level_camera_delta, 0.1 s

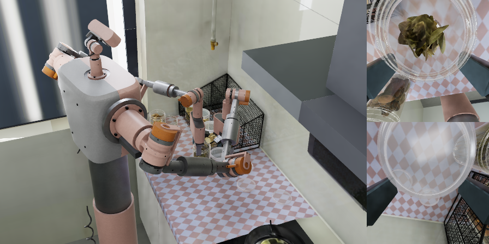R 186 1187 1510, 0 100 0, -55 0 83, 76. L 62 1224 1579, 0 100 0, 17 0 -99, 77. Camera 1354, 0 56 83, 100 0 0

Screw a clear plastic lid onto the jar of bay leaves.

R500500500500500500494 L501509501500500500493
